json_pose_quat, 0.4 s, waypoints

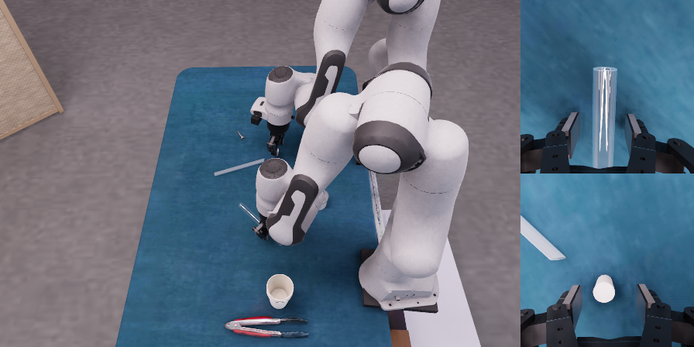R 339 -188 43, 0 0 -100, -32 -95 0, 46. L 336 131 23, 0 1 -100, 66 75 0, 40. Camera 314 730 1182, 5 -57 -82, -100 -9 0
{"right": {"position": [0.339, -0.188, 0.043], "rotation": [0.001, -0.987, 0.163, 0.001], "gripper": 0.046}, "left": {"position": [0.336, 0.131, 0.023], "rotation": [0.002, -0.353, -0.936, -0.002], "gripper": 0.040}}

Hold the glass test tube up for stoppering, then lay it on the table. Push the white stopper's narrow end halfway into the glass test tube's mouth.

{"right": {"position": [0.344, -0.185, 0.036], "rotation": [-0.001, -0.987, 0.159, 0.003]}, "left": {"position": [0.336, 0.132, 0.023], "rotation": [0.002, -0.353, -0.936, -0.003]}}
